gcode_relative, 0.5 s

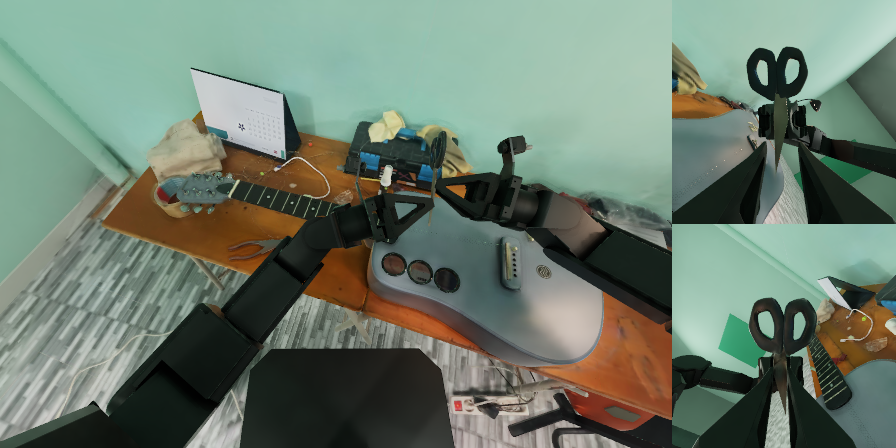R 483 -139 230, 26 96 10, 50 -5 -86, 16. L 457 -109 215, 21 -96 19, -54 4 84, 35. Base. Camera 217 28 573, 50 0 -87, 0 -100 0

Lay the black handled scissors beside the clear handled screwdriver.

T1 G91 G1 X-1.0 Y0.5 Z1.3 A0.3 B-0.3 C0.2 S0.0
T2 G91 G1 X4.0 Y-9.5 Z0.2 A-0.1 B-0.5 C-0.2 S0.0
